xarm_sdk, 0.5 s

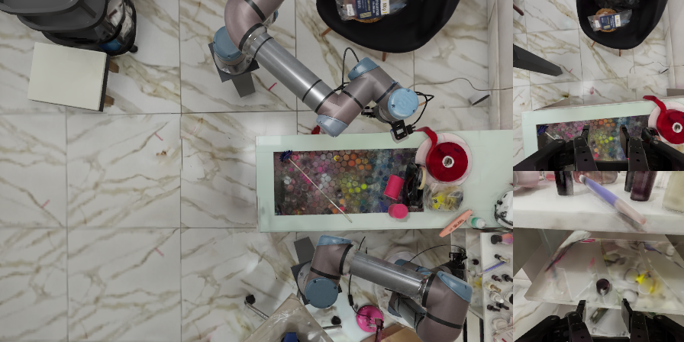R 607 -660 -118, 72 -16 -67, -22 -98 0, 51. L 366 44 402, 0 0 -100, 91 -42 0, 43. Camera 0 10 1981, -4 0 -100, 94 -35 -4
right.set_servo_cartesian([606.8, -659.9, -118.5, 179.8, -47.7, -12.4])
right.set_gripper_position(497)
left.set_servo_cartesian([366.3, 44.3, 402.1, 179.9, 0.0, 65.4])
left.set_gripper_position(421)

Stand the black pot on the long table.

right.set_servo_cartesian([629.2, -665.8, -127.1, 179.8, -47.7, -12.5])
right.set_gripper_position(493)
left.set_servo_cartesian([366.3, 44.5, 402.2, 179.9, 0.0, 65.4])
left.set_gripper_position(425)
